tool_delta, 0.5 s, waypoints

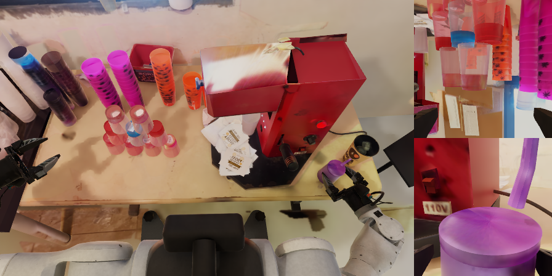R 481 949 354, -41 14 90, 91 -1 41, 78. L -499 725 354, 69 19 69, -71 0 71, 79. Camera 1015, -1 88 47, 100 1 0

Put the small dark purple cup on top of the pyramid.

R492503510499516502477 L500500500500500500501
